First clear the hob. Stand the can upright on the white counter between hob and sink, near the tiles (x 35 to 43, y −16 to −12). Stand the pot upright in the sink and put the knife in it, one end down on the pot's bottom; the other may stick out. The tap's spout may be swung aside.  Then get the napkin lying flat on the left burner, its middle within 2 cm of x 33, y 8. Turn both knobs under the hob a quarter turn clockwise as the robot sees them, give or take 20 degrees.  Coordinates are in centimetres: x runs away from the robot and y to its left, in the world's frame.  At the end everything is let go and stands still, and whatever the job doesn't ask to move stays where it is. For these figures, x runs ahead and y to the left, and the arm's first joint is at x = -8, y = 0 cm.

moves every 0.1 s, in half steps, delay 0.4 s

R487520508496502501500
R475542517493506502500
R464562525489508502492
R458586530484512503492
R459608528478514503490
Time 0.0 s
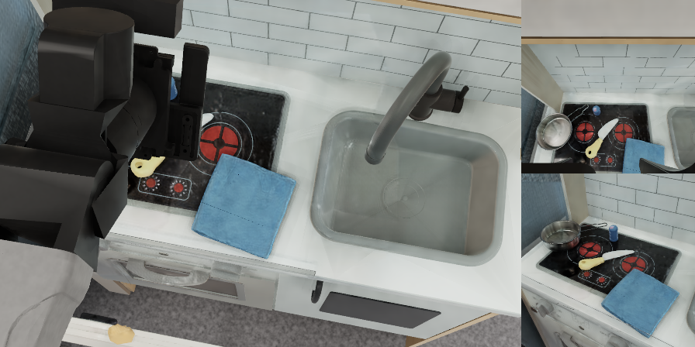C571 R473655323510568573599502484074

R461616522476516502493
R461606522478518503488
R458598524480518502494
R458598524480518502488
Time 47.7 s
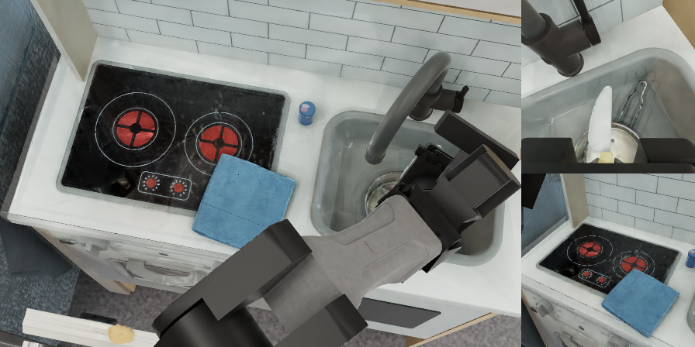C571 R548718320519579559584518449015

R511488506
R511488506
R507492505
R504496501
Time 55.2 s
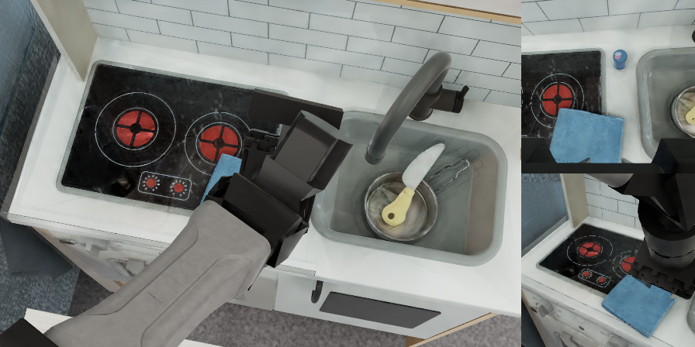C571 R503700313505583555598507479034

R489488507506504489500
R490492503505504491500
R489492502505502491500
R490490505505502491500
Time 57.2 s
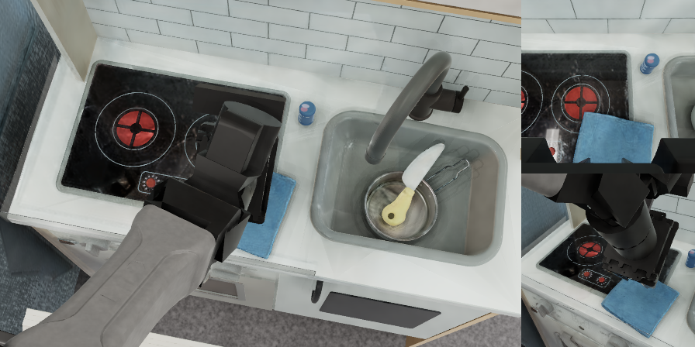C571 R493703317510582556598500482034

R497516501
R497532503
R495544502
R496550505
R498552506
R501552504
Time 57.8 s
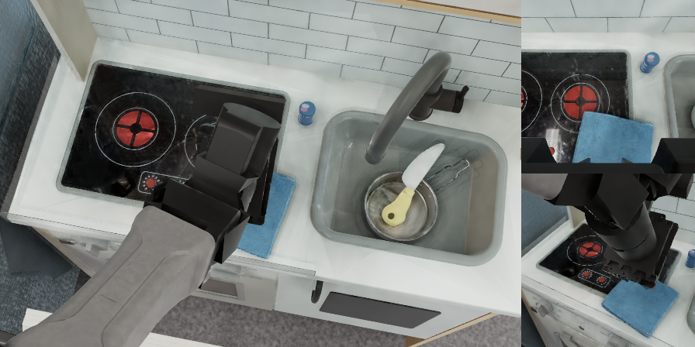C571 R493703316510582557598500482034

R501538504
R501528504
R501520503
R498524499495500502500
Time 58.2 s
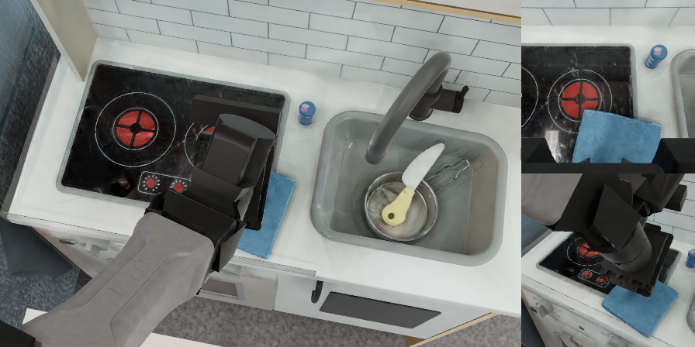C571 R492709316510581557598500482034

R498524512492500504500
R500526530492500504500
R498520548492500504500
R495520557492500504500
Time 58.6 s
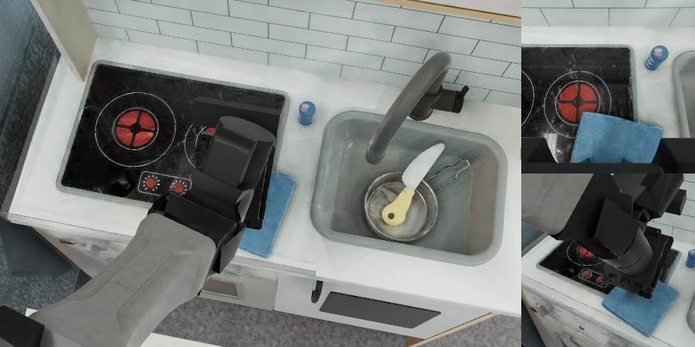C571 R493709318511580559598500482034

R484522558490500505500
R477522560490500505500
R461522556490502505500
R451522551488502504500
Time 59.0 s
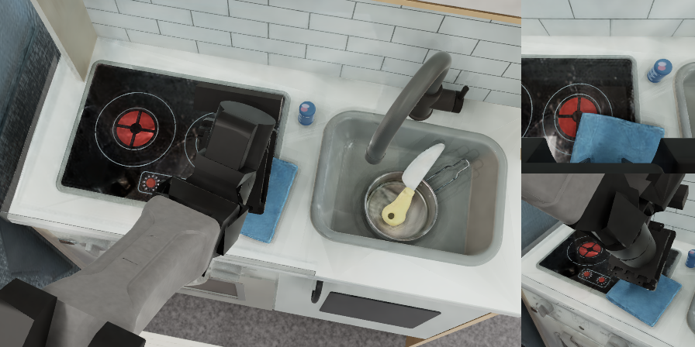C571 R493710325511579560598500482034

R436524539488504504500
R428524530488504504500
R423524516486504504500
R421524509486506504500
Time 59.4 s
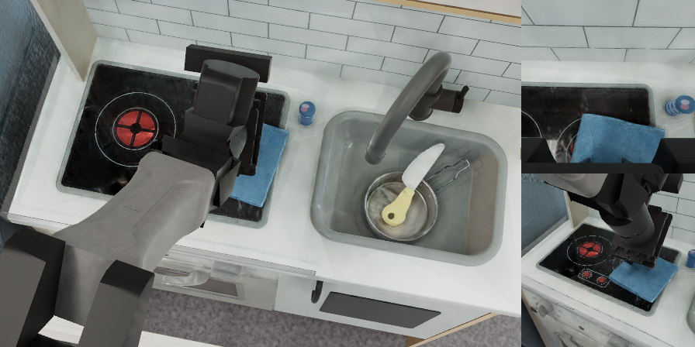C571 R488710337511579561599499483034

R422524500486506504500
R424524495486506504500
R428524488486506504500
R431524485484506503500
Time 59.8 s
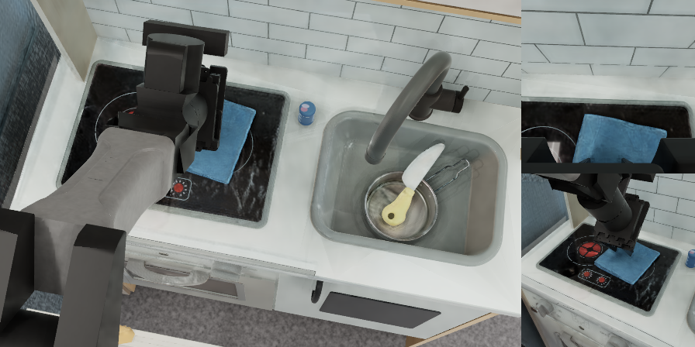C571 R475710343510578561599499485034

R438526483484506503500
R443524482485506501500
R466524482485506501500
R484524484485504501500
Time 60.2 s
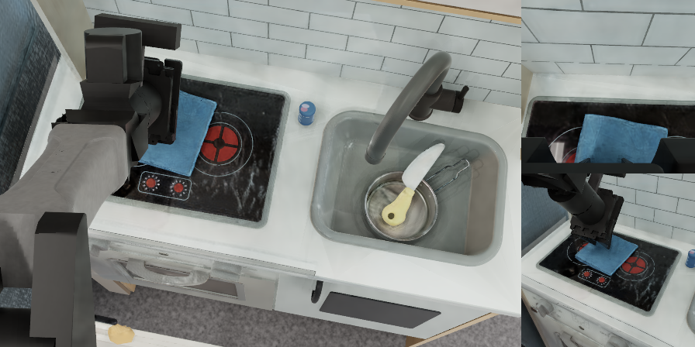C571 R462710344510578562599500484034

R499524485485504501500
R501524484485504501500
R503506484483502500500
R501486484483502500500
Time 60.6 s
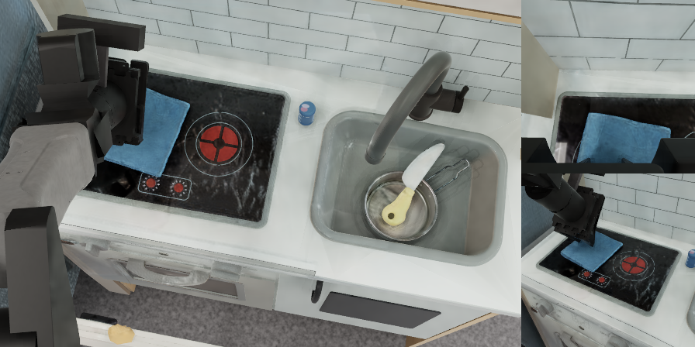C571 R455710344510578562599500483034

R501466484485500499500
R501448490491500501500
R501452496
R500456500
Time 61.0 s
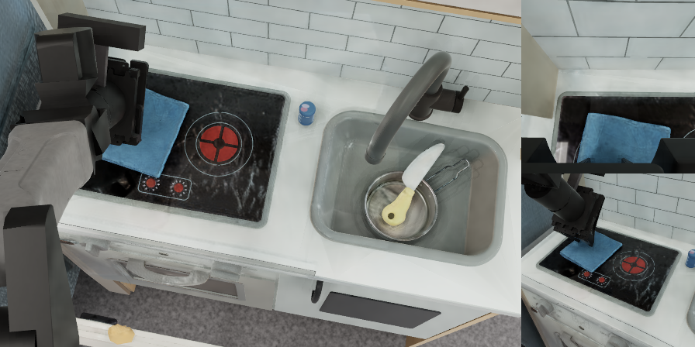C571 R455710343511580559598500482034

R501460503
R501462504
R501462509506500502500
R500460513508500503500
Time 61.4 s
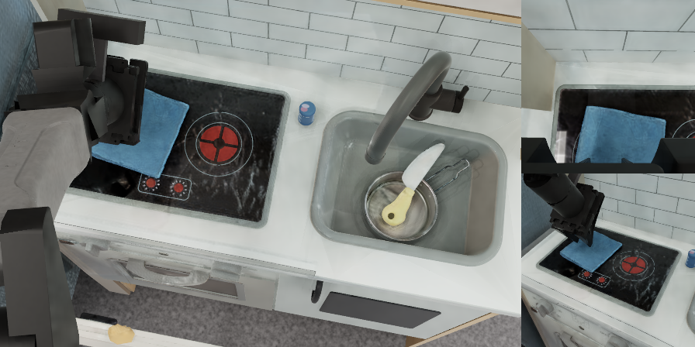C571 R455708341511583554598499482034

R497464514508500501500
R497476509506498502500
R499492502
R501506496
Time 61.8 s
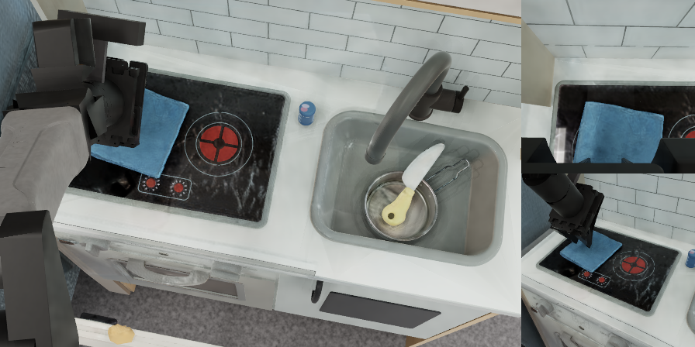C571 R455706341511584553598498482034

R499508496
R499506497
R498506499
R498506499
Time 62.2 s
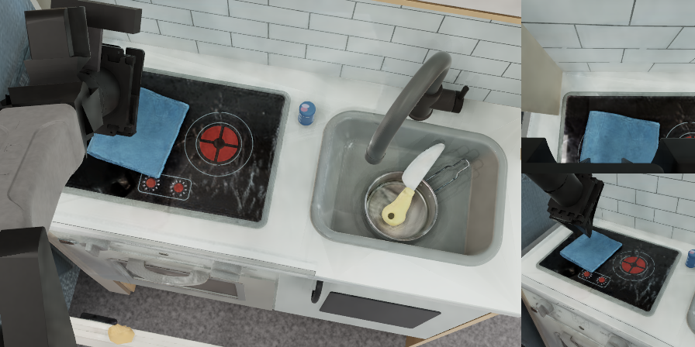C571 R455702342511582556598499482034

R498506499
R498506499
R500504500
R500504500
R500504500
R500504500
R502504501
R500504500
R500504500
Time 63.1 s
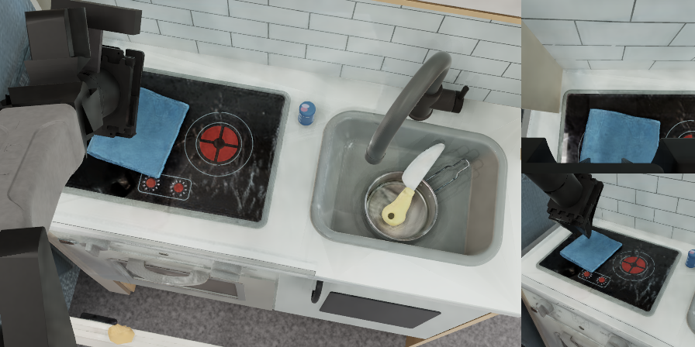C571 R455703342510582556598500482034

R500504500
R500504500
R494500475503500499500
R487496451505500498500
R484492425507502498500
R478478416511502498500
R477466426520504498500
R481466432522508497500
R483474433520510498500
R484480429518510498500
R485484427518510498500
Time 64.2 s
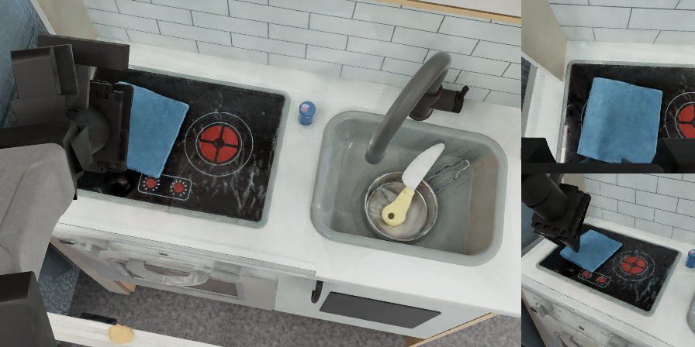C571 R451703328509583556599499486034

R486488423518512498500
R486498423516512497500
R488506420513514498500
R496532427510514497500
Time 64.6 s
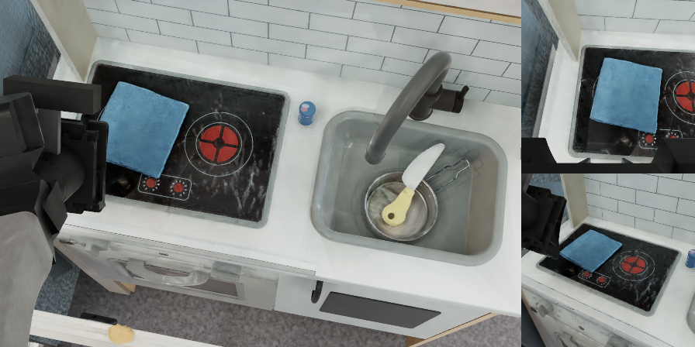C571 R447700318508579561599499487034

R506554434508514496500
R516576459508516494500
R516580484514514496500
R511568510519514500500
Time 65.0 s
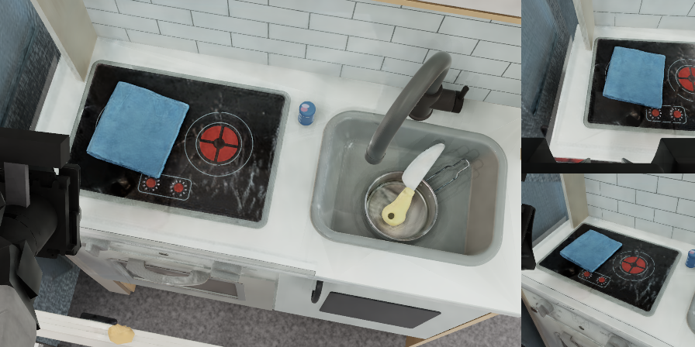C571 R441698305507573568599501489034

R505556523522510503500
R498540529523508506500
R494516530523508508500
R497510527521508507500
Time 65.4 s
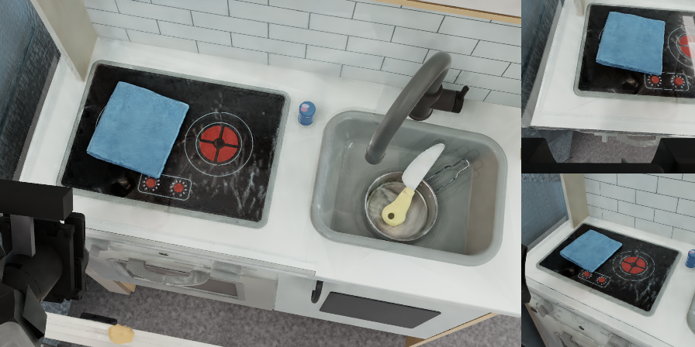C571 R443711298512575565599496487034

R499510521517508506500
R504520512512506502500
R509522505508506501500
R511518504508506501500
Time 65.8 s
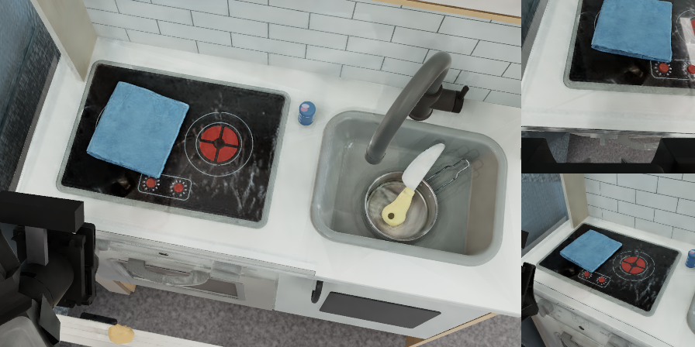C571 R443719299513573568599496485034

R509516505510506501500
R509516503508506501500
R510516501506506500500
R510508501506506500500
